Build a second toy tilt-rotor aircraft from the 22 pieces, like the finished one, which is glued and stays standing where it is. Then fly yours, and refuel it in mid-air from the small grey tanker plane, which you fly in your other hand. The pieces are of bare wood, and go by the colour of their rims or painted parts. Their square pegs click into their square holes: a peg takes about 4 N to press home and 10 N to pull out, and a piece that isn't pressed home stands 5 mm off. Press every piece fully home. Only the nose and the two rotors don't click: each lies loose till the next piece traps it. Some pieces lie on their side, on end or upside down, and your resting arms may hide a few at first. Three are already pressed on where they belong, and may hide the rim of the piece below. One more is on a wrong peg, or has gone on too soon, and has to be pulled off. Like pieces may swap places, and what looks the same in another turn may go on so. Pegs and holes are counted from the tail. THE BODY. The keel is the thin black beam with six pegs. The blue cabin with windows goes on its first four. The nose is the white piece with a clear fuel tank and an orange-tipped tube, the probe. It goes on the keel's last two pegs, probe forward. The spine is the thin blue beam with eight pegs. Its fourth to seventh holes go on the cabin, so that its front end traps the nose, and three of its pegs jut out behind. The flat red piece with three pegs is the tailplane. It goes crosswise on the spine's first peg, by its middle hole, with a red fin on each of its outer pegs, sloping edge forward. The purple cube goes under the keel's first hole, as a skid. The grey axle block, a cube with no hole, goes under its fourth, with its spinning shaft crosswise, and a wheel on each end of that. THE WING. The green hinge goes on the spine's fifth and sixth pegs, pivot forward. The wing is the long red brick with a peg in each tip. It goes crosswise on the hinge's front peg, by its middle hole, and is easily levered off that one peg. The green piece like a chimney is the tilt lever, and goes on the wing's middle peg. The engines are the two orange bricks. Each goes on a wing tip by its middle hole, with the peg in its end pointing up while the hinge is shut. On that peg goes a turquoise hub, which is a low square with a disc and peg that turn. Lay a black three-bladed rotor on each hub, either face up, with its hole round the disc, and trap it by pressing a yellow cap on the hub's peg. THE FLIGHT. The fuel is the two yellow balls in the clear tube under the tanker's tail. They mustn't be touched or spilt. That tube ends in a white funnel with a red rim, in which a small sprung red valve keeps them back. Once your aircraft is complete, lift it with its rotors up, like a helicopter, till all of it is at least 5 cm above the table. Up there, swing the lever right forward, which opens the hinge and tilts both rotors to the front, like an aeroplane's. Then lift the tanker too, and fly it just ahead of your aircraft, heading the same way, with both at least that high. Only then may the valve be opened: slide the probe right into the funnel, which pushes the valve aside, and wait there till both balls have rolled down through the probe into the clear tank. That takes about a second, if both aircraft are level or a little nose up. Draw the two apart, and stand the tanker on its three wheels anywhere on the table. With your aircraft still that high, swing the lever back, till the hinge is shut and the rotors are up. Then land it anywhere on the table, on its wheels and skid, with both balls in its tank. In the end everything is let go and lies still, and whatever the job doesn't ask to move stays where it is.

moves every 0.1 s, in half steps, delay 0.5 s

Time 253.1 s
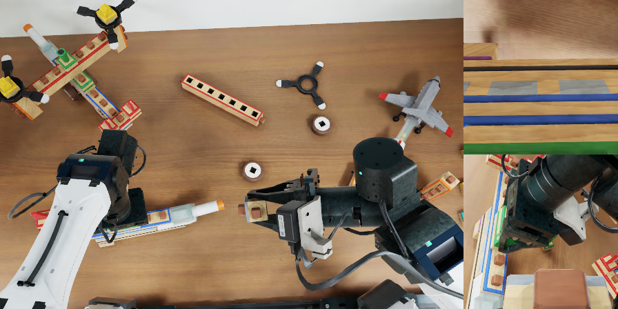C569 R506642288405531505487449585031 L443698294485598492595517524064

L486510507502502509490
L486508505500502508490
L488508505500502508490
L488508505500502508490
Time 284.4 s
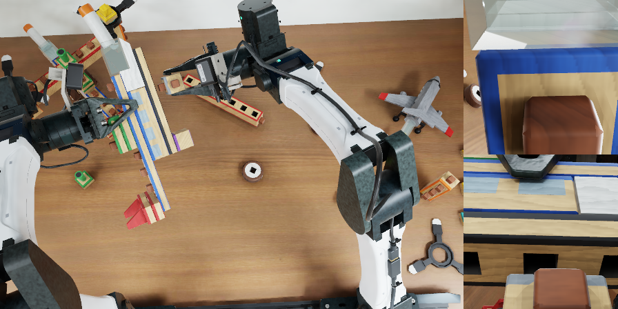C569 R470650346405509471471442576031 L456649336590513542534419452032

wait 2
R505504505
R508506508498502500490
R504506501500500500490
R498506491500498500490
R499504496
R499502498
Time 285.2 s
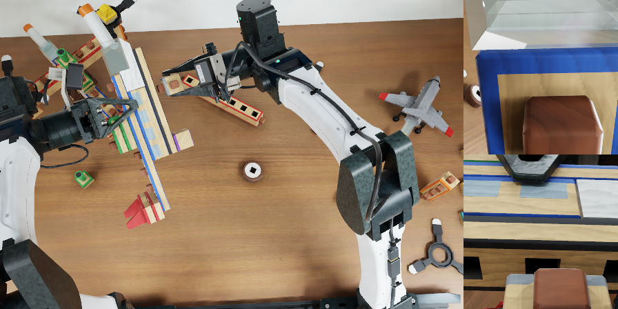C569 R470651345405509471471442576031 L456649336590513542534419452032

hold
hold
hold
hold
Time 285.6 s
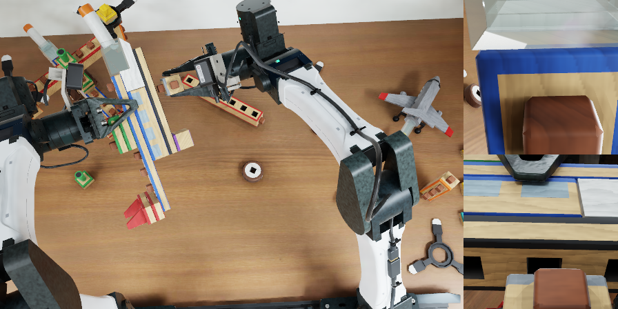C569 R470651345405509471471443576031 L456649336590513542534419452032

hold
hold
R497500497
R493498494
R492500492
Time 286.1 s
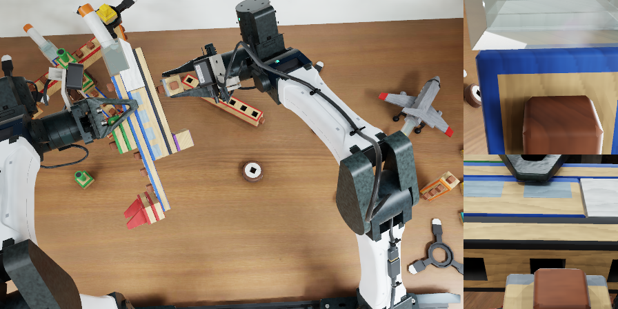C569 R470651345405510471470443577031 L456649336590513542534419452032

R490500491500498500490
R490504489
R489504487496496499490
R489504487
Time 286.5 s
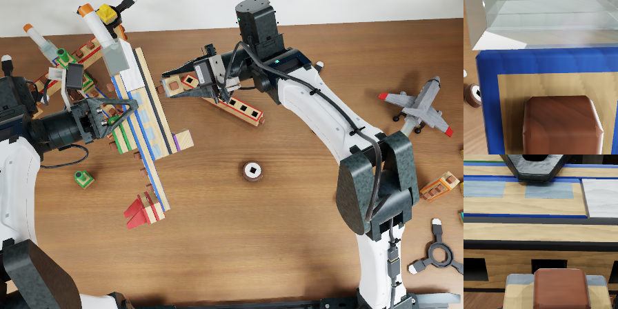C569 R469651345405510470470443576031 L456649336590513542534419452032

R489504487
R489504487
R489504487
R489504487
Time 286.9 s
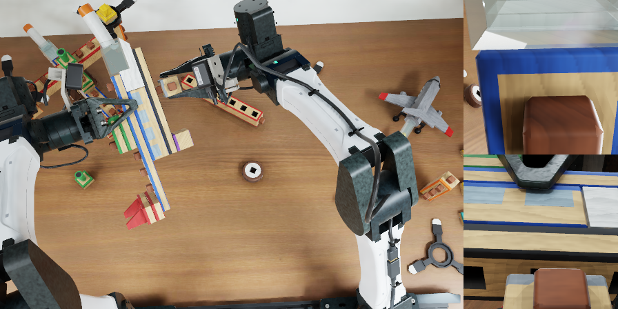C569 R469650344405509470470441575031 L456649336590513543534419452032

R489504487
R491504488
R493504488
R493504488
R495504488
R494504490
R496504491
R496504491
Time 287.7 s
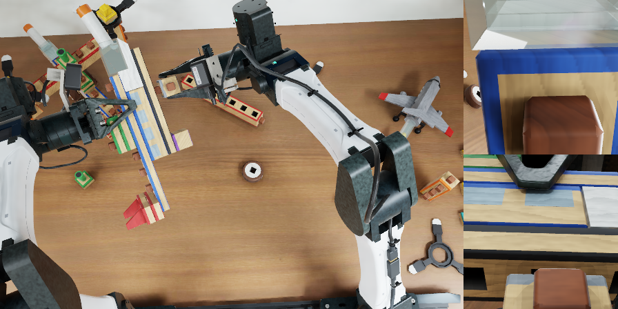C569 R468650344405510470470442576031 L455649336589513543534419452032

R496504491
R496504491
R496504491
R496504491
R496504493
R497502493
R497502493
R497502493
R497502493
R497500493
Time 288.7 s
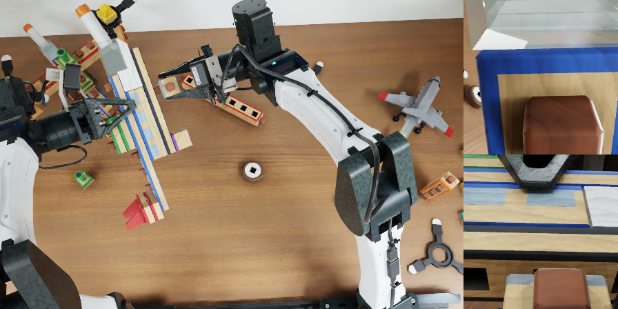C569 R468651344405509470470442576031 L455649336589513543535419452032

R497500493
R497500493
R497500493
R497500493
R497500493
R502500500500500500490
R507500506
R512500511500504500490
R517498516
R516498518
R517498516
R515498516
R514498518
R514498518
